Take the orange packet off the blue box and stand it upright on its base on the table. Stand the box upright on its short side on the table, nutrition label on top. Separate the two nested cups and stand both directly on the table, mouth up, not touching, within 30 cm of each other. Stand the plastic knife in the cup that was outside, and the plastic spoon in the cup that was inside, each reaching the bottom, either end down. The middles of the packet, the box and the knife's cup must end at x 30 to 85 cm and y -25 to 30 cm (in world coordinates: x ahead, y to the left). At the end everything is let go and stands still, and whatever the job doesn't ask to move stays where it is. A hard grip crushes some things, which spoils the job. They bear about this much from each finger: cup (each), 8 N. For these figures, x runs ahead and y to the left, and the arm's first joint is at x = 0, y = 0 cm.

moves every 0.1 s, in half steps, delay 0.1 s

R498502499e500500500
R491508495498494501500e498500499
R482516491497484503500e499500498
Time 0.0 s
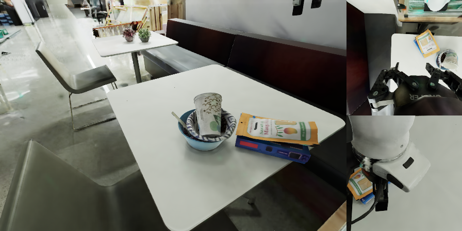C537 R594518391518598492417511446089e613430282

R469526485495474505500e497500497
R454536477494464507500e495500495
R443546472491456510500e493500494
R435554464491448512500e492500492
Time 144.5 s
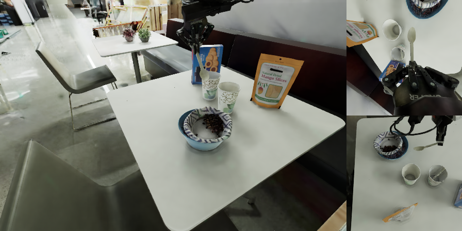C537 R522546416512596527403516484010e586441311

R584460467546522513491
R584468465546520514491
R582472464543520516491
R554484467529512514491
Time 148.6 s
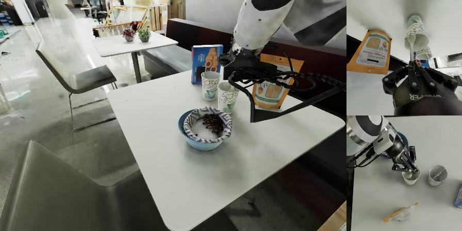C537 R554561405513569571401503515010e598434300

R487532517503504505491
R488530515503504505491
R487526517503504505491
R490524516503504505491
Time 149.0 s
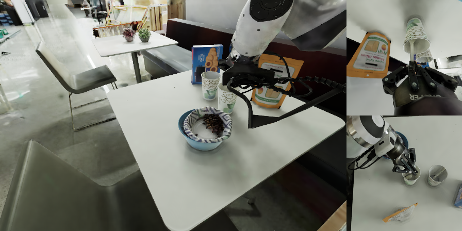C537 R554566405513569571401502515010e596435303

R490524516503504505491
R490522516503504505491
R490518516503504505491
R490512516503504505491
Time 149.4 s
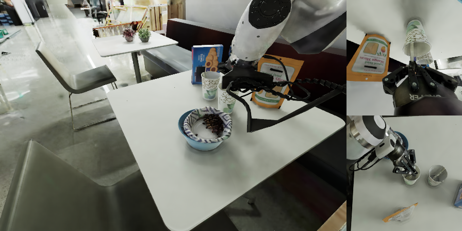C537 R554568405513569571401502515010e595436305

R488508515503504505491
R488504515503504505491
R488504515503504505491
R491504512
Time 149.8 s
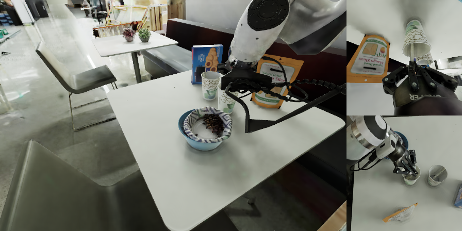C537 R554569405513569571401501516010e594436306

R495504509
R498504506
hold
hold
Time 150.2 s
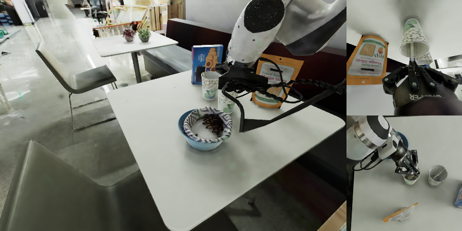C537 R552569407512569572401500517010e593437307

hold
R502496499
R502496499
R502496499
R502496499
R502496499
R502496499
R502496499
R502496499
R502496499
R502496499
R502496499
R502498499
R503498497
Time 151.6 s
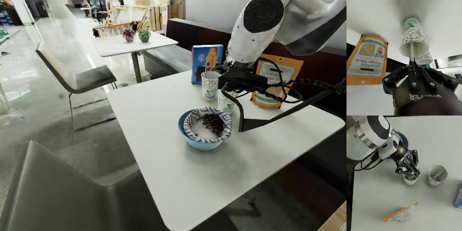C537 R552569407512569572402499517010e593437307

R503500497
R503500497
R503500497501500498517
R501500496501500498517
R501500496501500498516
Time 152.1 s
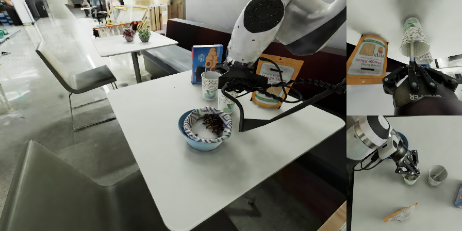C537 R553569407513568572402500518018e593437307

R499500498500500500508
hold
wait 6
R497474489
R496444478
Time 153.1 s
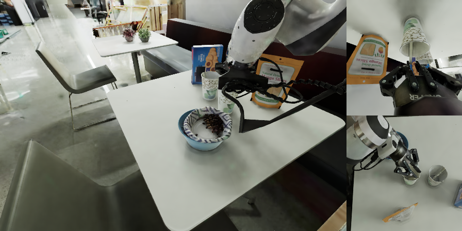C537 R553569407513568572402500517026e594436306

R495412472500500500540
R496390468500500500540
R501368473501500498540
R506356477499500498540
